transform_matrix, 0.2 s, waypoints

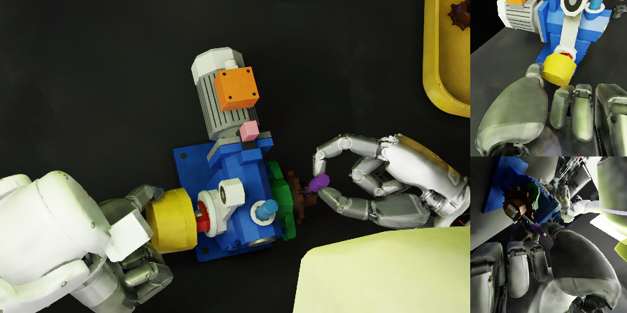R 352 -89 136, -14 92 -37, -99 -15 0, 11, tips -43 -88 194, -40 -105 194, -22 -77 100, -1 -79 92, 17 -86 81. L 311 87 81, 51 -79 -36, -71 -14 -69, 62, tips -53 64 199, -54 139 200, -20 76 100, 0 78 94, 19 84 83. Camera 140 211 900, 29 -24 -93, -3 -97 24
right matrix: 0.062 -0.988 -0.142 0.352 -0.370 -0.155 0.916 -0.089 -0.927 -0.004 -0.375 0.136; gripper: 0.011; thumb: -0.043 -0.088 0.194; index: -0.040 -0.105 0.194; middle: -0.022 -0.077 0.100; ring: -0.001 -0.079 0.092; little: 0.017 -0.086 0.081
left matrix: -0.493 -0.708 0.506 0.311 -0.602 -0.143 -0.786 0.087 0.628 -0.692 -0.355 0.081; gripper: 0.062; thumb: -0.053 0.064 0.199; index: -0.054 0.139 0.200; middle: -0.020 0.076 0.100; ring: 0.000 0.078 0.094; little: 0.019 0.084 0.083

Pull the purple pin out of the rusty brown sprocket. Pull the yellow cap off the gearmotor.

right matrix: 0.061 -0.988 -0.140 0.351 -0.372 -0.153 0.915 -0.090 -0.926 -0.004 -0.377 0.152; gripper: 0.000
left matrix: -0.491 -0.705 0.512 0.309 -0.605 -0.147 -0.782 0.105 0.627 -0.694 -0.355 0.081; gripper: 0.019
